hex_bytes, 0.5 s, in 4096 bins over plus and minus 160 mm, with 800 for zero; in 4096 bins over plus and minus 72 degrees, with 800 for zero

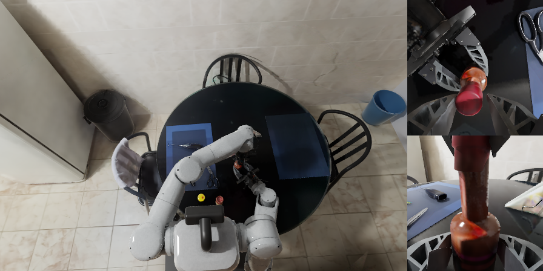R 174 1299 507, -53 21 82, 84 -1 54, 46. L 170 1202 508, 1 100 0, -99 1 14, 31. Camera 1356, -2 88 48, 100 2 0

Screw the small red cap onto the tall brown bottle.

7E47FD7F68047F48029558008008007FF7FF7FF71C
